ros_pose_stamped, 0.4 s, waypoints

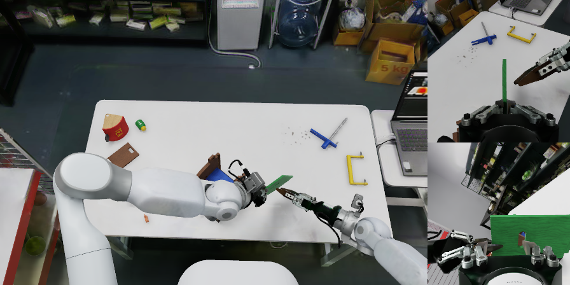R 458 -199 223, 50 85 -17, 35 -38 -86, 62. L 463 -151 218, 40 -48 -78, -83 -55 -9, 6. Camera 48 -13 1338, 46 3 -89, 3 -100 -2
right_pose: {position: {x: 0.4576, y: -0.1992, z: 0.2234}, orientation: {x: -0.764, y: 0.007, z: -0.324, w: 0.558}}
right_gripper: {position: 0.0619}
left_pose: {position: {x: 0.4629, y: -0.1514, z: 0.2182}, orientation: {x: 0.824, y: -0.461, z: 0.307, w: 0.117}}
left_gripper: {position: 0.0059}

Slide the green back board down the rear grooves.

right_pose: {position: {x: 0.4457, y: -0.2193, z: 0.2260}, orientation: {x: -0.766, y: 0.008, z: -0.323, w: 0.556}}
right_gripper: {position: 0.0630}
left_pose: {position: {x: 0.4632, y: -0.1515, z: 0.2182}, orientation: {x: 0.824, y: -0.461, z: 0.308, w: 0.117}}
left_gripper: {position: 0.0000}
